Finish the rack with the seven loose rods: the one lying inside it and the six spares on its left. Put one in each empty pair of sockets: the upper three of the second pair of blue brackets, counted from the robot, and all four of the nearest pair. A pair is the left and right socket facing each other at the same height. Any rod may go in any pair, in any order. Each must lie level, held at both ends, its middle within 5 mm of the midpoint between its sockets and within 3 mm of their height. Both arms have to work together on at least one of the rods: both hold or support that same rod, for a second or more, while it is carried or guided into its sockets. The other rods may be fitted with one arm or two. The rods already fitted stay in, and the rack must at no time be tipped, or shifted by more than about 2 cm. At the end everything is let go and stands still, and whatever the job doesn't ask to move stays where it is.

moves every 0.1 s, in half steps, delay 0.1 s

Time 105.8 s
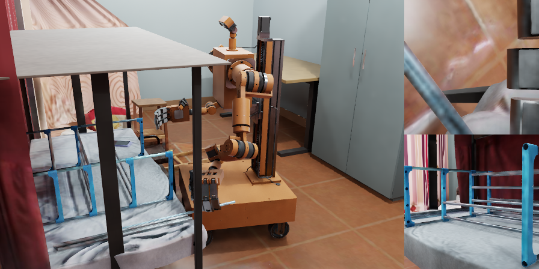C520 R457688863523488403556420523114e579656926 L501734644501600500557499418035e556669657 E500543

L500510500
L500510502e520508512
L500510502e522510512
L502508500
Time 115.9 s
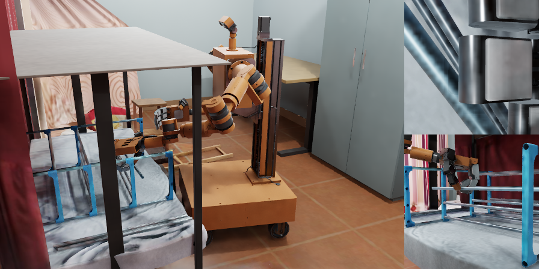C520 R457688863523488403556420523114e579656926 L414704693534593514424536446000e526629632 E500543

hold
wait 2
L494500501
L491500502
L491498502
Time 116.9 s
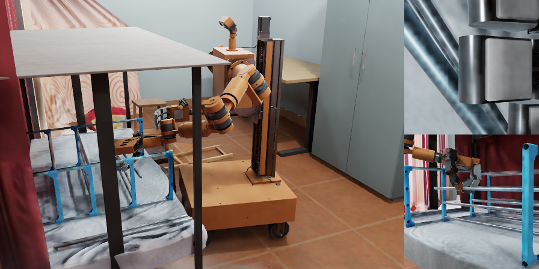C520 R457688863523488403556420523114e579656926 L412704693534593513424536446000e525629633 E500543

L494500501
L496500501
L497500504
L497500504
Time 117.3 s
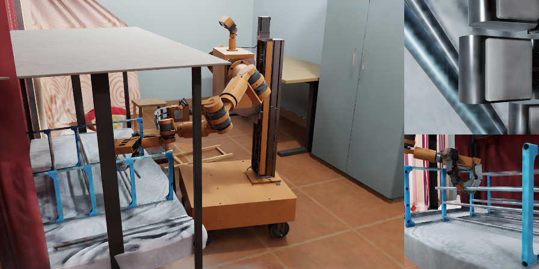C520 R457688863523488403556420523114e579656926 L410704693534593513423536447000e524629634 E500543

L499500504
L499500504
L499500506
L499500506
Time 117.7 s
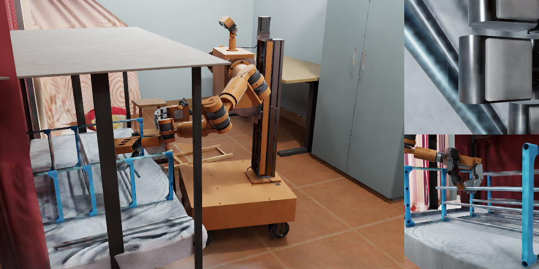C520 R457688863523488403556420523114e579656926 L410704694534593513423536447000e523629634 E500543

L497500504
L497500506
L499500506
L499500504e504510503
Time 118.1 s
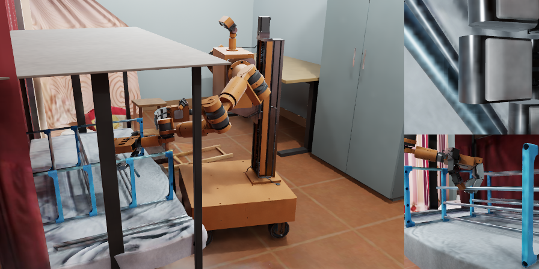C520 R457688863523488403556420523114e579656926 L410704695534593513423536447000e523629635 E500543

Le504510503
hold
hold
hold
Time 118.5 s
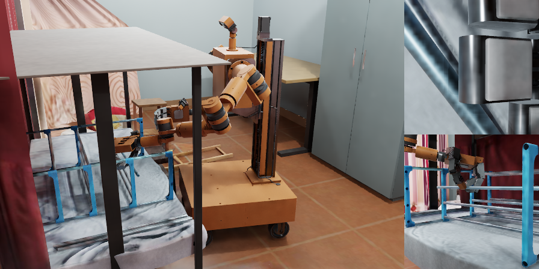C520 R457688863523488403556420523114e579656926 L409703696534593513423535447000e523630635 E500543

hold
hold
hold
L504498503
L507496505
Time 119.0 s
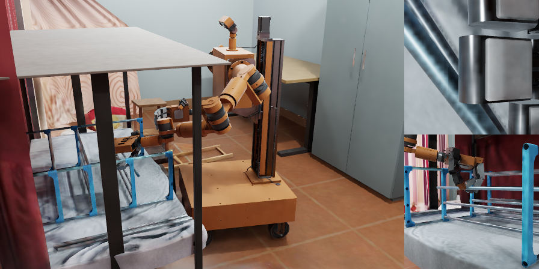C520 R457688863523488403556420523114e579656926 L409703696534593513423535447000e523630635 E500543

L503496507
L499498504
L497500504
L497500506
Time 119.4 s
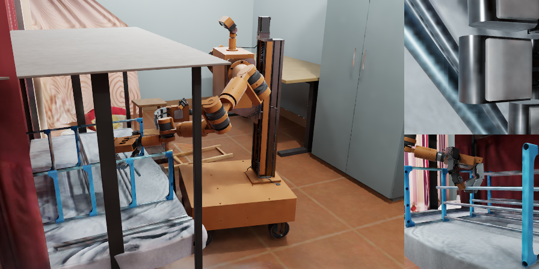C520 R457688863523488403556420523114e579656926 L410703697534593513423536447000e523630635 E500543

L497500504
L499500506
L499500504
L497500504
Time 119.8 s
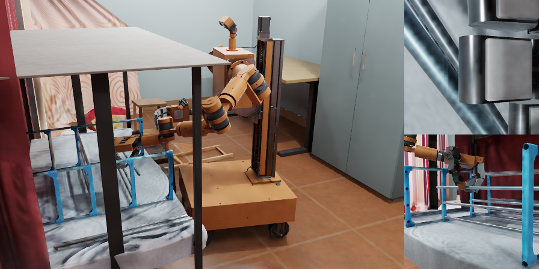C520 R457688863523488403556420523114e579656926 L410703698534593513423536447000e522630635 E500543

hold
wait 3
L498500500
L496500499
L496500499
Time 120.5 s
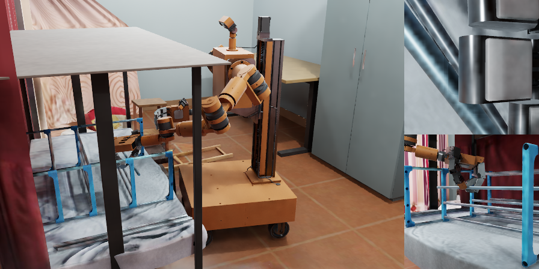C520 R457688863523488403556420523114e579656926 L409703698534593513423536447000e522630635 E500543

L496498501
hold
hold
hold
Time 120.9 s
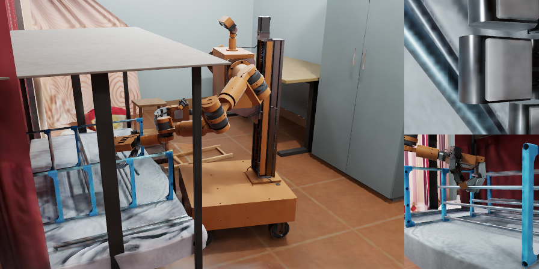C520 R457688863523488403556420523114e579656926 L408703698534593513423535447000e521630636 E500543

hold
hold
L502502500
L502504500
L502502500
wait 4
L502502502
L504502503
hold
hold
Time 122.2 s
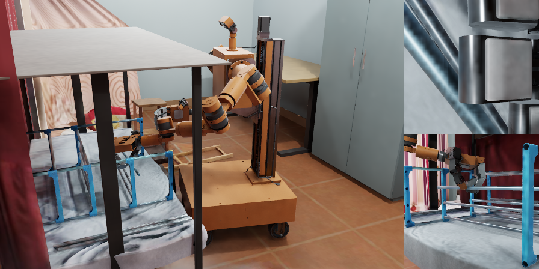C520 R457688863523488403556420523114e579656926 L409703698534593513423536447000e521630636 E500543

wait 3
L500498502
L498496502
L498498502
L497500504
L497500504
L499500506
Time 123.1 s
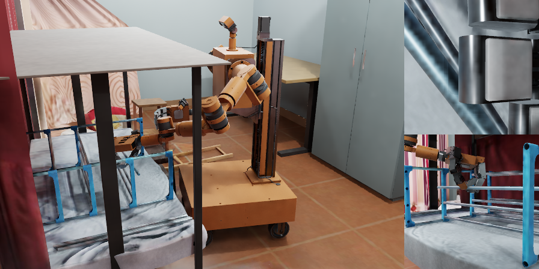C520 R457688863523488403556420523114e579656926 L409703699534593513423535447000e521630636 E500543

L499500506
hold
hold
hold
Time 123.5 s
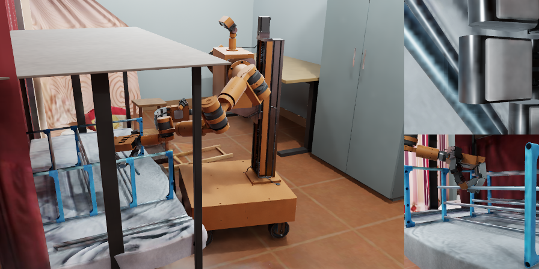C520 R457688863523488403556420523114e579656926 L409703699534593513423535446000e521630636 E500543

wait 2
L501500496
L503500493
L504500491
L504502491
L504500491
L503500493
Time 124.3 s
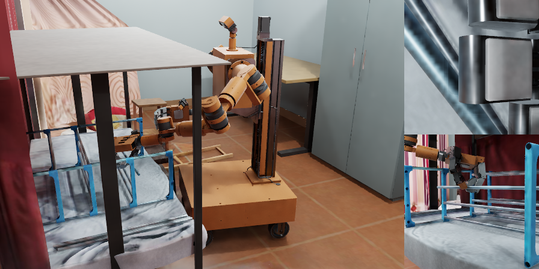C520 R457688863523488403556420523114e579656926 L409703698534593513423536447000e522630636 E500543

L501500494
L501502494
L503500494
L503500494
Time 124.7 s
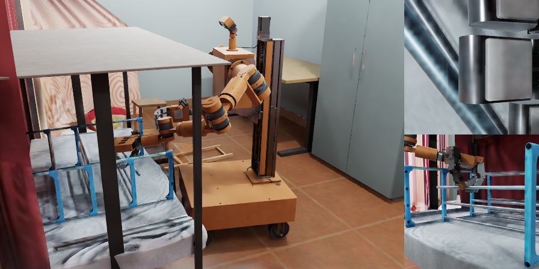C520 R457688863523488403556420523114e579656926 L409703697534593513423536447000e522630635 E500543

L501500494
L500502500
L498502502
L497500504
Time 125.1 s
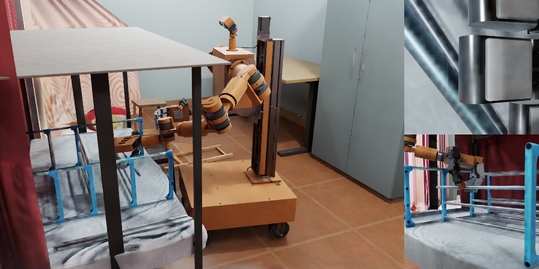C520 R457688863523488403556420523114e579656926 L410703696534593513423536447000e523630635 E500543

L497500504
L499500504
L499500504
L497500504
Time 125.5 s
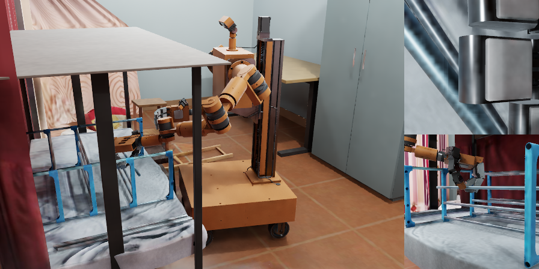C520 R457688863523488403556420523114e579656926 L410703697534593513423536447000e523630635 E500543

L497500504e504510503
Le504510501
hold
hold
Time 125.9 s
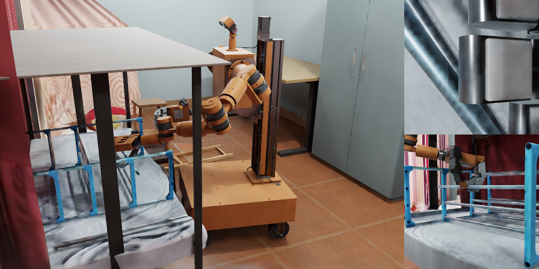C520 R457688863523488403556420523114e579656926 L409702698533593513423535447000e522631636 E500543

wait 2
L500502500
L500504502
L499504504
L499504504
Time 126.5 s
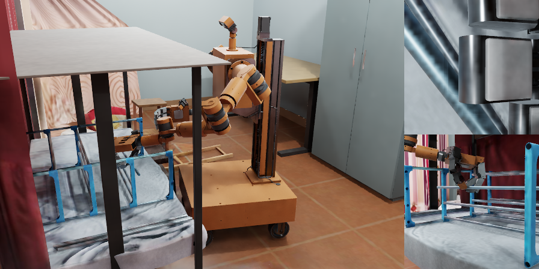C520 R457688863523488403556420523114e579656926 L409703698534593513423536447000e522631636 E500543

L500504502
L500504502
L500502502
hold
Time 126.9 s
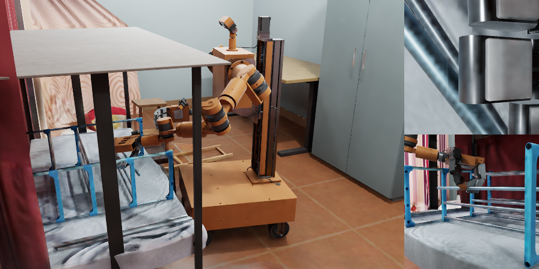C520 R457688863523488403556420523114e579656926 L409704699534593513423536447000e522632636 E500543

hold
hold
hold
L498500502
L494496501
L496498501
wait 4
L500496498
L500494498
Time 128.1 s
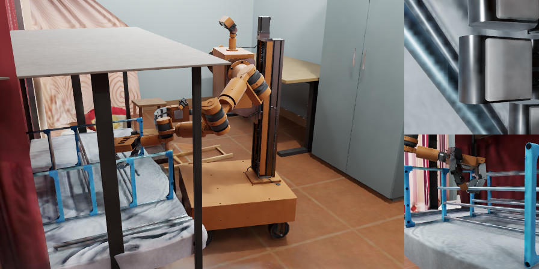C520 R457688863523488403556420523114e579656926 L409704699534593513423536447000e522632636 E500543

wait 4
L500500502
L499500504
L499502504
L497502506
L497500506
